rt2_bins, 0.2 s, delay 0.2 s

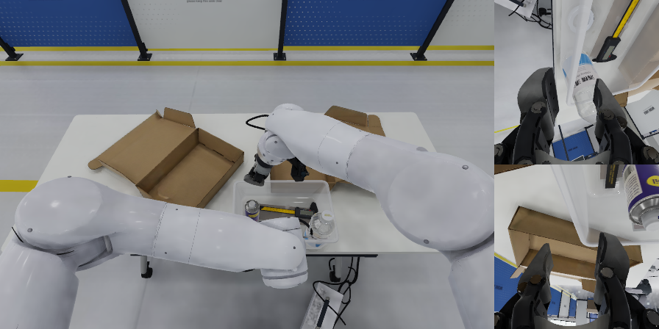R 563 12 139, 18 25 -95, -97 22 -12, 47. L 363 -73 133, 36 -19 -91, 93 14 34, 39. Camera 148 23 780, 58 2 -82, 1 -100 -1

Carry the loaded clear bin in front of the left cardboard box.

0 129 128 118 129 128 128 156 132 129 119 128 128 128 175
